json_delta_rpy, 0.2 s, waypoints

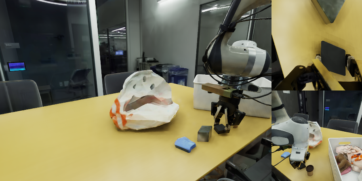R 353 -32 18, 2 16 -99, 99 -13 0, 45. Camera 2 537 343, 86 -43 -26, -45 -89 -3

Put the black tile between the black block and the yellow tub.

{"arm": {"position": {"x": 1.1, "y": -0.8, "z": -1.5}, "rotation": {"roll": -0.1, "pitch": 0.1, "yaw": 0.0}, "grip": 0.05}}
